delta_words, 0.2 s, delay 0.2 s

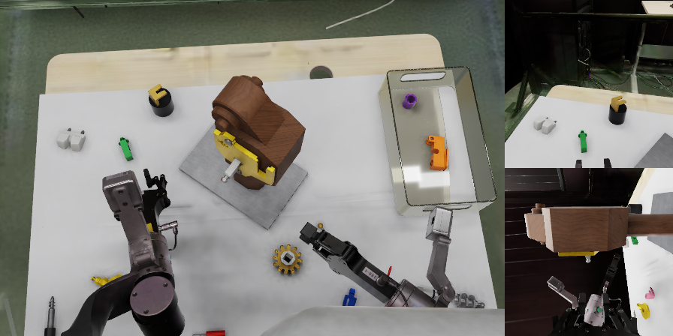R 84 765 159, -79 6 61, 3 100 -5, 20. L -190 862 270, -26 45 86, 95 -1 30, 29. Camera 964, 0 95 32, 100 0 0

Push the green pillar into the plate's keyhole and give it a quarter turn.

R right 0 open 1 L left 13 down 31 away 25 tipnear 2 ccw 5 open 1
